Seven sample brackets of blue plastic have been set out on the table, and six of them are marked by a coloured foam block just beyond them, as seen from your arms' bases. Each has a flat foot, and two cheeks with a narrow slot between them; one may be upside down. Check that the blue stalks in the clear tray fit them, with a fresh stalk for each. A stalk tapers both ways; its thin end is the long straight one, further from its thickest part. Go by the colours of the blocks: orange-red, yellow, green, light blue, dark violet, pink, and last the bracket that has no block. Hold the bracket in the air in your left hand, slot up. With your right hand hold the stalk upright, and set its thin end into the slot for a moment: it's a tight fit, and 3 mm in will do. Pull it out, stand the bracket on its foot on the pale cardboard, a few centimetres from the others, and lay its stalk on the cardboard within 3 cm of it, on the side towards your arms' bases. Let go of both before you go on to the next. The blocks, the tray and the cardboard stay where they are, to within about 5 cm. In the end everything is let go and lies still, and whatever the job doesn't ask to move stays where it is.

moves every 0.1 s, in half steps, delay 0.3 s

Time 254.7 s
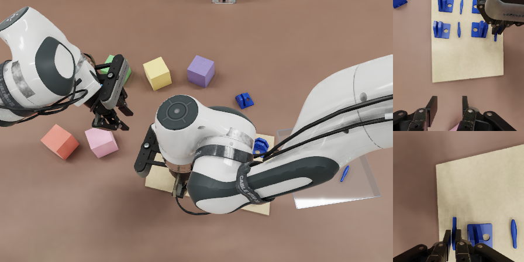C562 R486710327497600500526501596007e585584294 L447690360536593493483499402036e398551279

R518532489498498492492
R518532489498498494492
R518532489498498494492
R516528489498498494492
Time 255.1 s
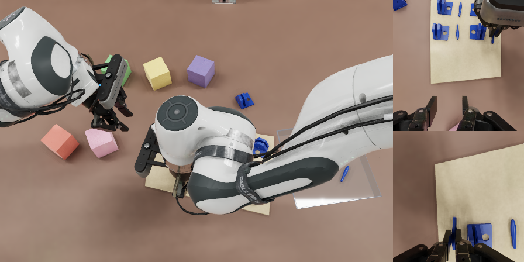C562 R486711327497600500526500596007e585584294 L447689359537592493483499401036e397550279

R512520492
R508508496
R504498498
R504498498
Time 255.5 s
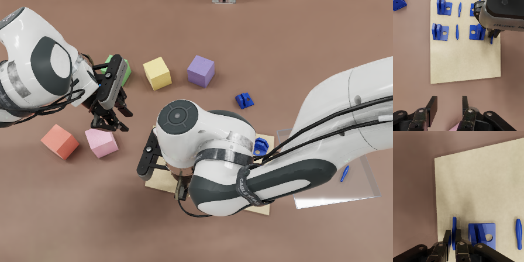C562 R488715326499600499526501597007e584585295 L447689359537592493483499402036e397550279

R504498498
R504498498
R504498498
R504498498
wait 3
